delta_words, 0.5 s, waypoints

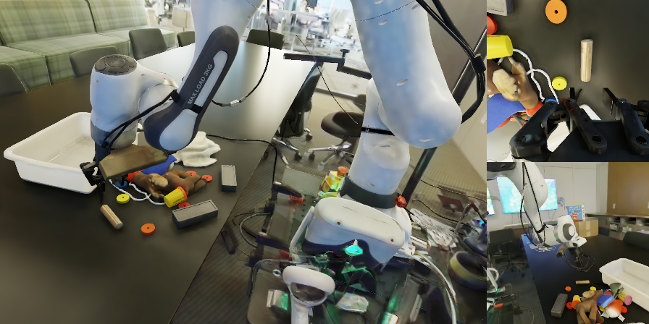R -276 481 598, -20 96 20, -72 -1 -69, 40. Camera 604, 7 52 85, 99 -14 0

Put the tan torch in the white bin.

R left 1 down 59 near 9 ccw 4 tipright 1 open 8
